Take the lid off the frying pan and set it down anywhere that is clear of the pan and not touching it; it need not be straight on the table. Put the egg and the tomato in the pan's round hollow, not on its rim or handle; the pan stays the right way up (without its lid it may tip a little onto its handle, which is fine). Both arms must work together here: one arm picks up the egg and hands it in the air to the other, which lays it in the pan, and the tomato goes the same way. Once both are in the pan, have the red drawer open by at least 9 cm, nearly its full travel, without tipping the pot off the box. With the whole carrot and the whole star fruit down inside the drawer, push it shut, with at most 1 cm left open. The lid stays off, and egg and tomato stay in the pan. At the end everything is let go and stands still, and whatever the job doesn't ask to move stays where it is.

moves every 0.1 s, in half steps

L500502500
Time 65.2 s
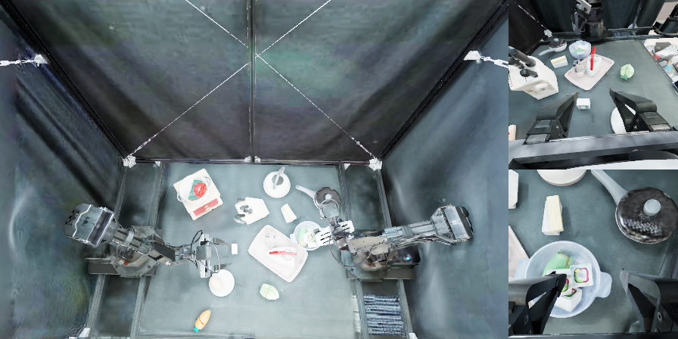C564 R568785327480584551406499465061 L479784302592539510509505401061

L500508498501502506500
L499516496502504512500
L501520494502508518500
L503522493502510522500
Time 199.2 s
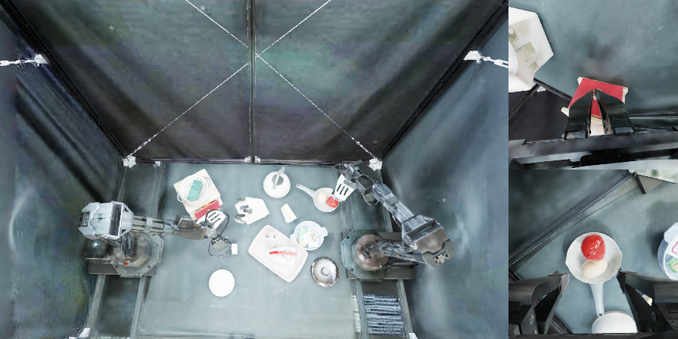C564 R586777361502600497557501582055 L457796345506585552420535451000

L475506527
L478506521
L481508516
L484506511
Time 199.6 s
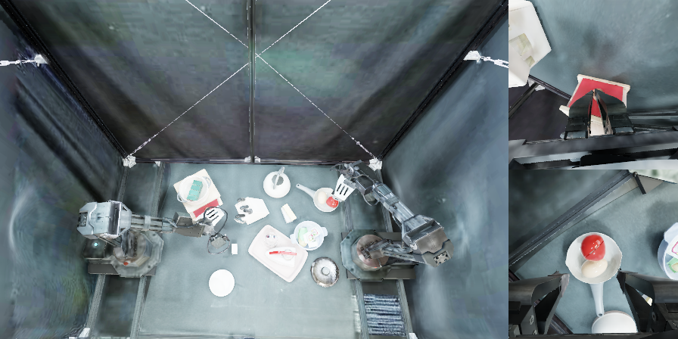C564 R586777361502600497557501582055 L456796347506585552420536452000

L484506509
L485508509
L485508509
L484508509
L490504502
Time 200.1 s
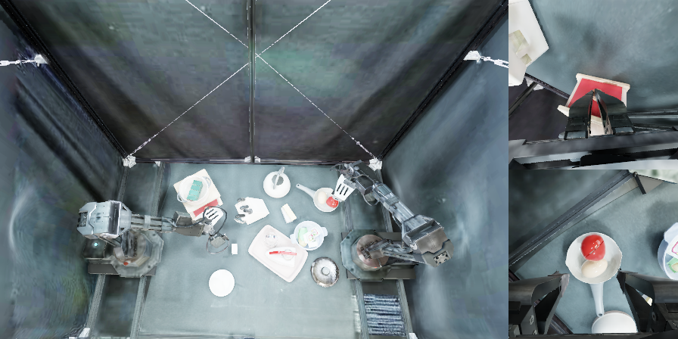C564 R586777361502600497557501582055 L455797348505585552420535451000

L499498494
L512480477500500500540
L522466465500500500540
L534440455500502498540
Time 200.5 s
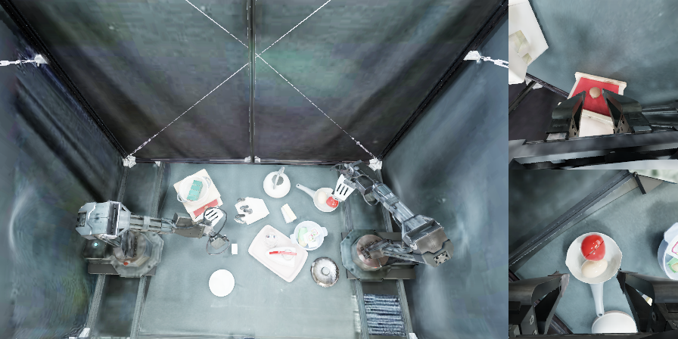C564 R586777361502600497557501582055 L455794345503585552420533450037

L538422454500502498530
L531430461499502496517
L525446471499502496507
L517468482
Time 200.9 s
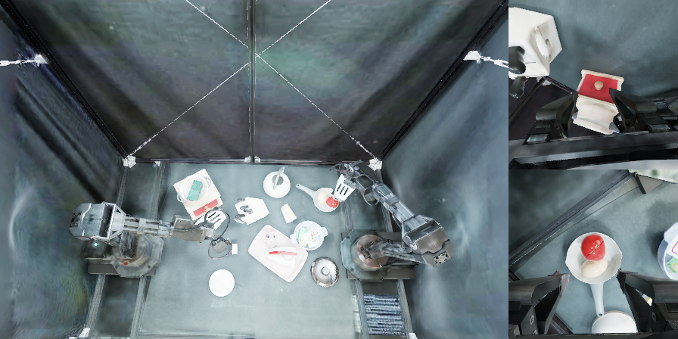C564 R586777361502600497557501582055 L458784340503585552420533450061

L514482489
L513490491
L513490491
L511492492
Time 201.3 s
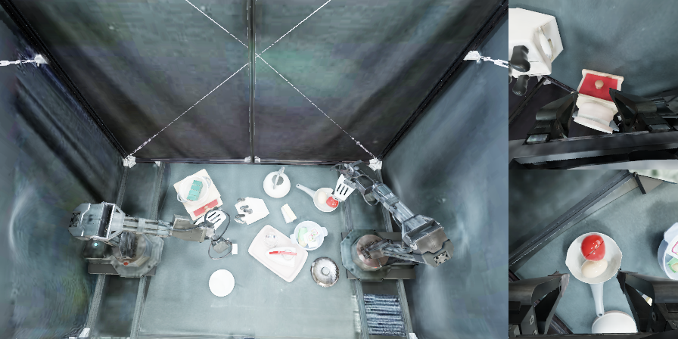C564 R586777361502600497557501582055 L459783340503585552420534450061

L513490491
L509494494
L505496497
hold
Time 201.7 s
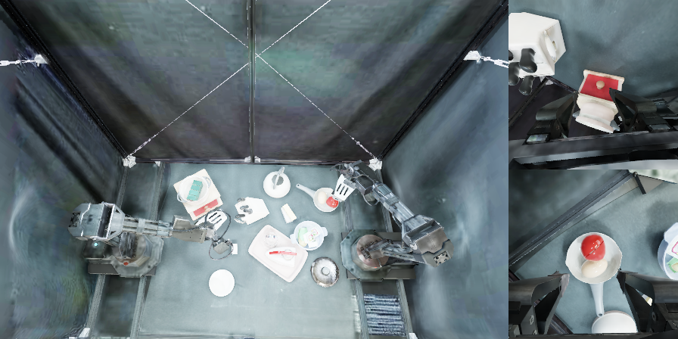C564 R586777361502600497557501582055 L460783339504585552420534451061

hold
hold
hold
hold
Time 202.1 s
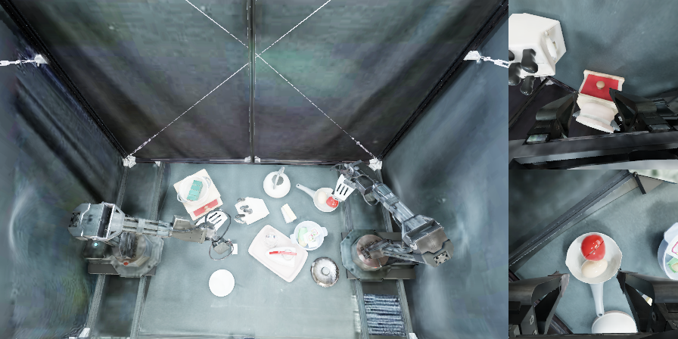C564 R586777361502600497557501582055 L460782339505585552420534451061

hold
hold
hold
hold
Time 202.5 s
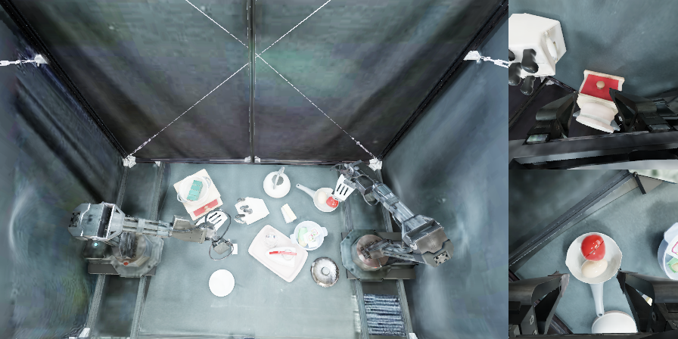C564 R586777361502600497557501582055 L460782339505585552420535451061

hold
hold
hold
hold
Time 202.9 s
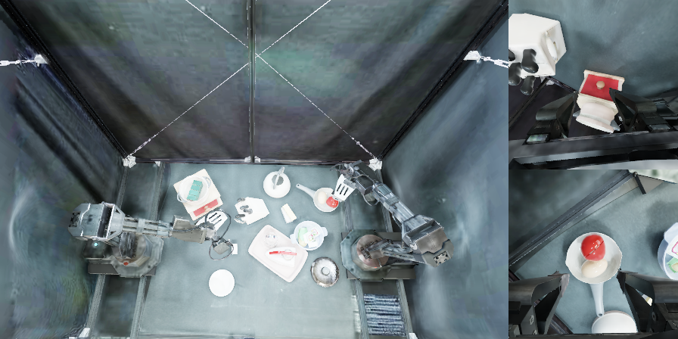C564 R586777361502600497557501582055 L460782339505585552420535451061

done
